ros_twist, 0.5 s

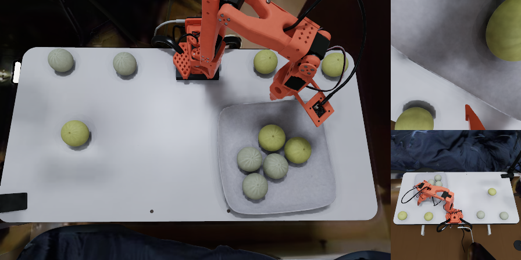R 83 168 66, 3 -1 -100, 62 -78 2, 71. Camera 269 -19 531, -23 3 -97, 2 100 2

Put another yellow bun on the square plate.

twist: {linear: {x: -0.140, y: -0.037, z: 0.003}, angular: {x: 0.01, y: -0.01, z: 0.72}}
gripper: {position: 0.072}
